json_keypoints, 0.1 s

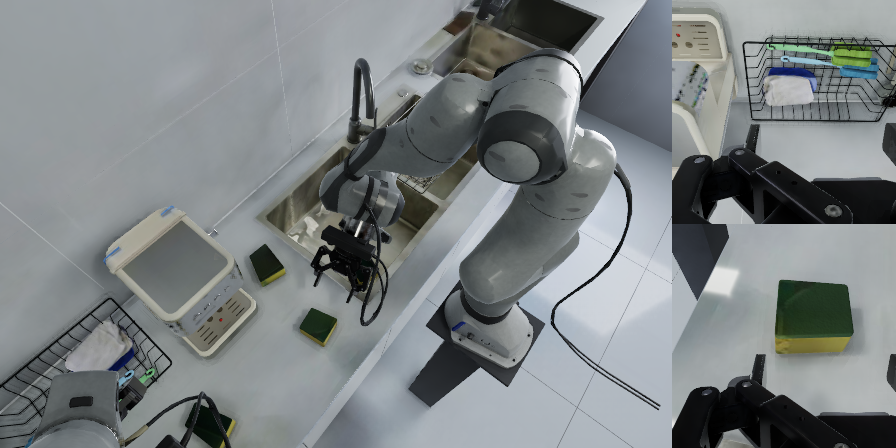R 299 -94 241, -15 74 -65, 98 20 1, 87. L 349 368 564, 47 2 -88, -1 100 1, 88. Camera 36 207 1236, 33 -40 -85, -77 -64 0
{"right": {"points": [316.9, -183.0, 318.8, 246.8, -104.6, 240.2, 351.5, -82.9, 241.1]}, "left": {"points": [291.6, 366.1, 669.8, 348.1, 421.8, 565.0, 349.1, 314.3, 563.5]}}

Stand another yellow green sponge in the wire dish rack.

{"right": {"points": [316.3, -178.8, 313.0, 246.1, -98.6, 236.2, 351.4, -78.6, 235.7]}}
